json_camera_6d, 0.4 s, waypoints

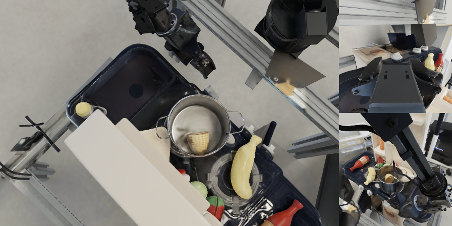R 43 -81 735, 52 50 69, 53 45 -72, 49. Camera 751, 0 -14 -99
{"arm": {"position": [0.043, -0.081, 0.735], "rotation": [0.668, -0.743, 0.028, 0.528, 0.447, -0.722], "gripper": 0.049}}

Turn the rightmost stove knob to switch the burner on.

{"arm": {"position": [0.017, -0.088, 0.699], "rotation": [0.681, -0.731, 0.039, 0.614, 0.541, -0.575], "gripper": 0.049}}
